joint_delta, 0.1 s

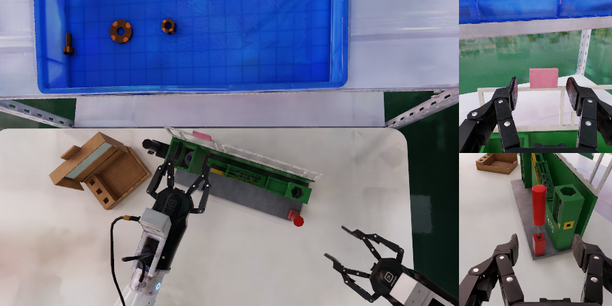R joints 62 -42 -134 41 -128 75 108, 357 -153 162, 46 80 -40, 87 -50 0, 59. L joints -31 59 62 -63 116 -50 -68, 534 149 247, 96 -27 -3, -28 -96 -1, 55. Camera 470 4 870, 10 11 -99, 5 -99 -11

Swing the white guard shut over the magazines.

L503520498518506475499501
